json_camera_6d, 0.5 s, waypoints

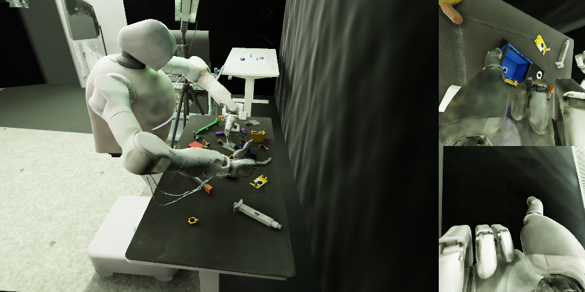R 170 26 1139, 61 -51 60, -68 -73 8, 95, tips -67 -41 197, -71 -154 195, -28 -80 96, -7 -84 89, 10 -90 78. L 121 -6 1381, 65 73 -23, -67 40 -63, 92, tips -56 43 197, -57 151 197, -26 77 97, -6 79 93, 13 85 83. Camera 816, 0 -85 -53
{"right": {"position": [0.170, 0.026, 1.139], "rotation": [-0.401, 0.458, 0.793, -0.682, -0.728, 0.076], "gripper": 0.095, "thumb": [-0.067, -0.041, 0.197], "index": [-0.071, -0.154, 0.195], "middle": [-0.028, -0.080, 0.096], "ring": [-0.007, -0.084, 0.089], "little": [0.010, -0.090, 0.078]}, "left": {"position": [0.121, -0.006, 1.381], "rotation": [0.371, -0.557, -0.743, -0.668, 0.396, -0.631], "gripper": 0.092, "thumb": [-0.056, 0.043, 0.197], "index": [-0.057, 0.151, 0.197], "middle": [-0.026, 0.077, 0.097], "ring": [-0.006, 0.079, 0.093], "little": [0.013, 0.085, 0.083]}}

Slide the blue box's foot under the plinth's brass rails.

{"right": {"position": [0.170, 0.026, 1.139], "rotation": [-0.401, 0.458, 0.793, -0.682, -0.728, 0.076], "gripper": 0.095, "thumb": [-0.067, -0.041, 0.197], "index": [-0.071, -0.154, 0.195], "middle": [-0.028, -0.080, 0.096], "ring": [-0.007, -0.084, 0.089], "little": [0.010, -0.090, 0.078]}, "left": {"position": [0.117, -0.002, 1.376], "rotation": [0.371, -0.558, -0.742, -0.667, 0.397, -0.631], "gripper": 0.095, "thumb": [-0.056, 0.044, 0.197], "index": [-0.057, 0.150, 0.197], "middle": [-0.026, 0.077, 0.097], "ring": [-0.006, 0.079, 0.093], "little": [0.013, 0.085, 0.083]}}
